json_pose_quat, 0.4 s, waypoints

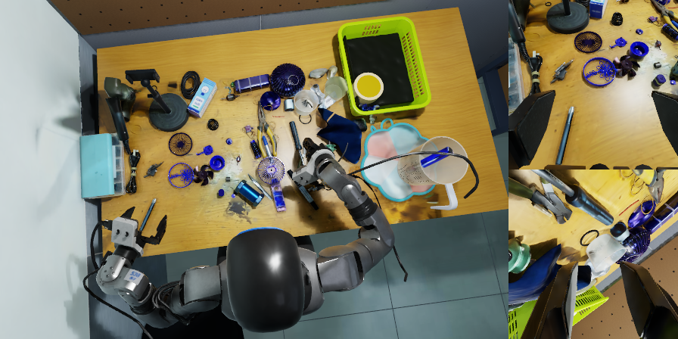R 310 -172 98, 66 8 -75, 48 72 50, 34. L 164 278 171, 76 -32 -56, -36 -93 4, 82. Camera 120 17 941, 16 -2 -99, -13 -99 0
{"right": {"position": [0.310, -0.172, 0.098], "rotation": [0.314, 0.338, 0.872, 0.167], "gripper": 0.034}, "left": {"position": [0.164, 0.278, 0.171], "rotation": [0.103, 0.871, -0.151, 0.455], "gripper": 0.082}}

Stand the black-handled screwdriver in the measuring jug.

{"right": {"position": [0.304, -0.151, 0.084], "rotation": [0.275, 0.123, 0.948, 0.101]}}
